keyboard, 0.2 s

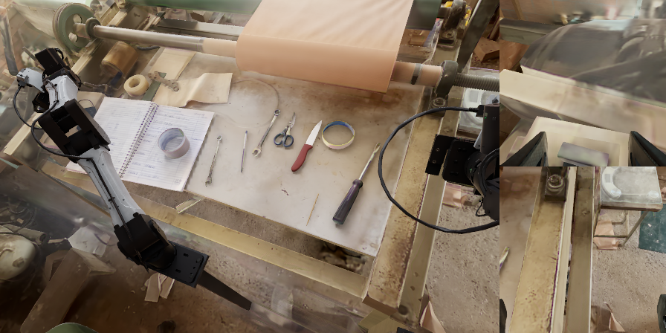R 289 504 292, 27 68 68, 93 -1 -37, 98. L -829 569 697, -93 37 4, 5 3 100, 53. Camera 700, -18 83 53, 98 21 0

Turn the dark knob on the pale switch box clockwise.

L> r1 x9
